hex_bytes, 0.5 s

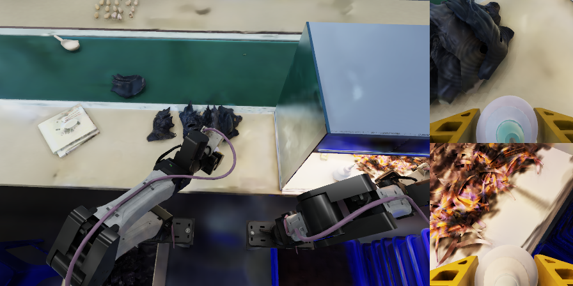R 557 715 209, 57 69 45, 58 5 -82, 43. L -8 733 331, 43 69 59, 81 -1 -58, 41. Camera 810, 0 90 44, 100 0 0

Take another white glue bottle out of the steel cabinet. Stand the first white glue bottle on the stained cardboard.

8017FF7FC8008008009147FF7FE7FE800800800964
